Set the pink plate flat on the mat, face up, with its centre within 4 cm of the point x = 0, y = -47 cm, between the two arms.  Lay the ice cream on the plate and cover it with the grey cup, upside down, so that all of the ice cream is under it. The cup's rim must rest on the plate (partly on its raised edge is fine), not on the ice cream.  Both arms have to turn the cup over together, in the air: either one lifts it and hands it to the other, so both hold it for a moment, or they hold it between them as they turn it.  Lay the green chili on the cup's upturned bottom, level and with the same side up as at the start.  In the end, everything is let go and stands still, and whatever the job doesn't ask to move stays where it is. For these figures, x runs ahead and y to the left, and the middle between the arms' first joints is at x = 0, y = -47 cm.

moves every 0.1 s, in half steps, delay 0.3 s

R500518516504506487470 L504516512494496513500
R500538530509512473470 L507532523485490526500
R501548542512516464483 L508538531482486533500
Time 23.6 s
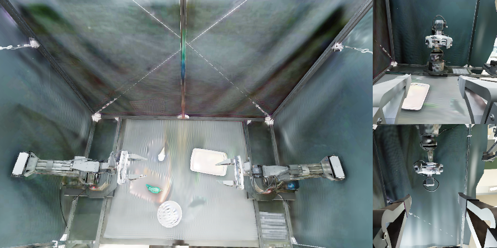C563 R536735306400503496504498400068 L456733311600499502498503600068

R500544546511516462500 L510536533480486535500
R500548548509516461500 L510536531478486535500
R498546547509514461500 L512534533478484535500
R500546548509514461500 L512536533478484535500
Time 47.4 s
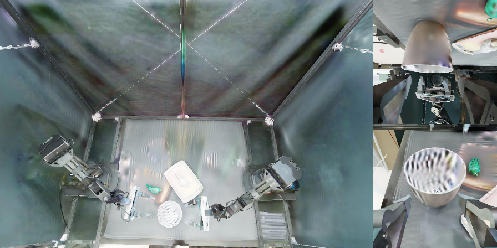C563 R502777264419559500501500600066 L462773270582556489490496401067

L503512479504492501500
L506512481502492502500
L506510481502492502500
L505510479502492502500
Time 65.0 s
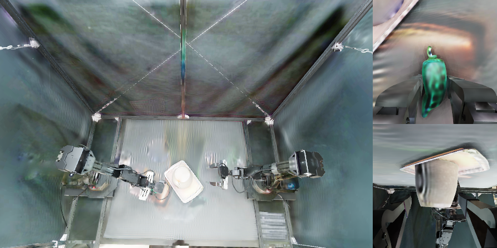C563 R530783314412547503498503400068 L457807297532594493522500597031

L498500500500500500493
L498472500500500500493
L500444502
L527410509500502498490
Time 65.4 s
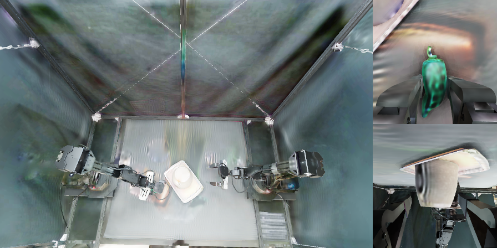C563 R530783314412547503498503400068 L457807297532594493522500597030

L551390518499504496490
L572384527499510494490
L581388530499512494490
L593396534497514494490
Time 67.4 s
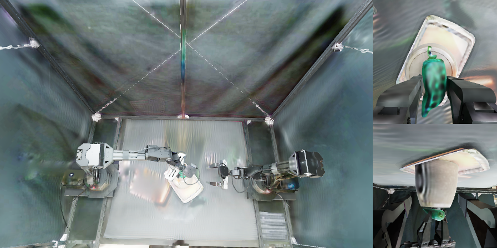C563 R530783314412547503498503400068 L495777314527595485547501588030

L508508503
L508502501
L506502501
L506500501
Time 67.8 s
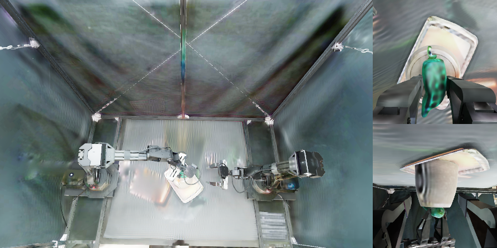C563 R530783314412547503498503400068 L496778314528595485547501588030

L506500501
L506502499
L506502501
L504502501
L506502501
L506500501
L504502501
L504502501
L506500501
L504502503
L504504501
L504500501
L506500501
L506500501500500498526
L504502501500500498526
L504500501500500498517
L501500494
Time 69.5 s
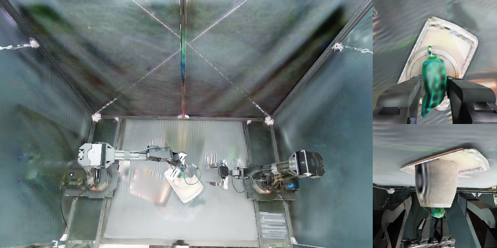C563 R530783314412547503498503400068 L497778315528595485546501589038

L501500494
L499502494
L499500494
L492472497
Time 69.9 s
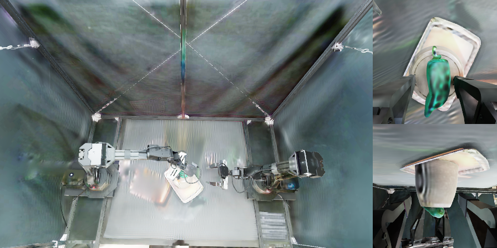C563 R530783314412547503498503400068 L497778316529594485546500589054

L480448505
L448426507
L425404510501500494500
L429420511501498494500
L447444515501496494500
L463466513
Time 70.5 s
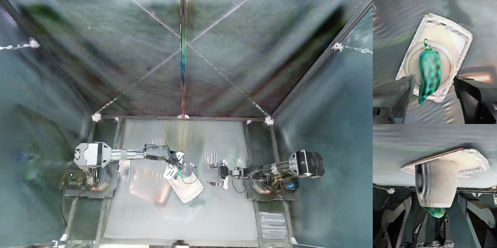C563 R530783314412547503498503400068 L489771314526595483548502588054

L471472512
L477474513
L481478512
L485478512
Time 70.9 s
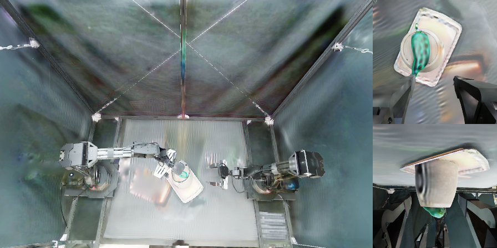C563 R530783314412547503498503400068 L482765314527595483548502588054

L483478512
L483478512
L487482512
L493482511
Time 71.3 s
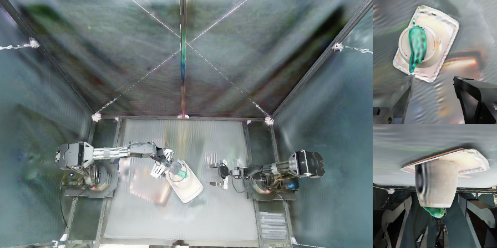C563 R530783314412547503498503400068 L479764315527595484548502588054

L497484510
L497486510
L497488510
L497488510
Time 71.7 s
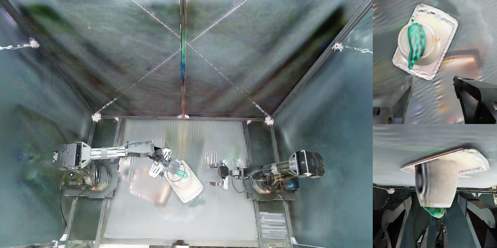C563 R530783314412547503498503400068 L477763315527595484548502588054

L499492510
L501494506
hold
hold
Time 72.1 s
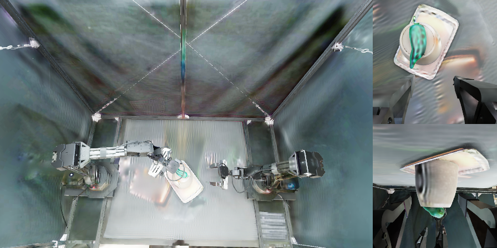C563 R530783314412547503498503400068 L477762316529594484547501588054

hold
hold
hold
hold
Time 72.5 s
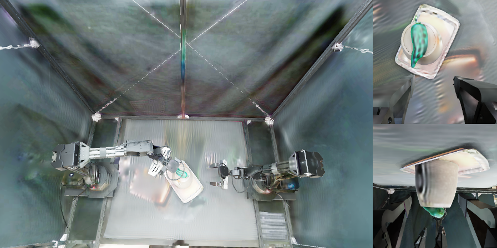C563 R530783314412547503498503400068 L477762316529594484547501588054

hold
hold
hold
hold
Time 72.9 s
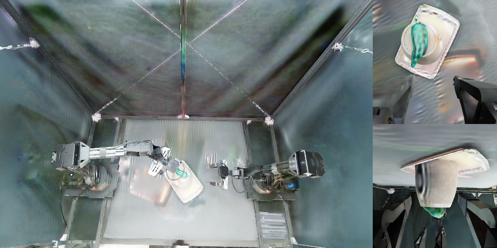C563 R530783314412547503498503400068 L477762316529594484546501589054

hold
hold
hold
hold
